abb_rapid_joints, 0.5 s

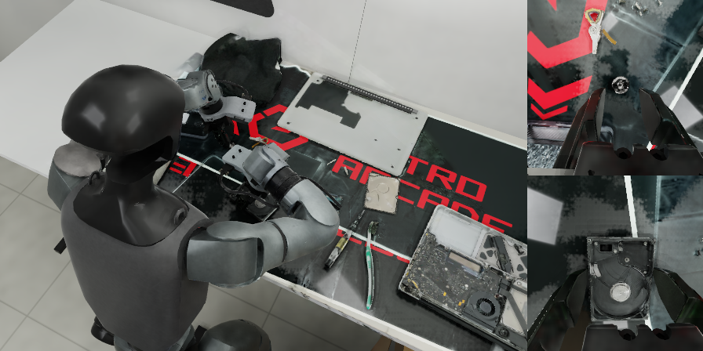R joints -68 -33 55 -11 18 77 48, 257 -36 15, 4 28 -96, 98 -21 -2, 70. L joints -80 33 -56 32 -5 51 -67, 357 84 32, 8 -28 -96, -96 -30 1, 36. Camera -205 -305 864, 50 26 -82, 47 -88 0
T_ROB_R: MoveAbsJ [-68.2,-33.2,54.7,-11.3,18.0,77.4,47.8], vmax, fine, tool0;
T_ROB_R: g_MoveTo 69.9;
T_ROB_L: MoveAbsJ [-79.8,32.8,-56.0,31.8,-4.6,51.2,-67.2], vmax, fine, tool0;
T_ROB_L: g_MoveTo 36.2;

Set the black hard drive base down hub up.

T_ROB_R: MoveAbsJ [-68.0,-32.2,54.8,-8.9,17.0,76.3,46.8], vmax, fine, tool0;
T_ROB_R: g_MoveTo 59.0;
T_ROB_L: MoveAbsJ [-79.8,32.8,-56.0,31.9,-4.6,51.1,-67.2], vmax, fine, tool0;
T_ROB_L: g_MoveTo 34.9;
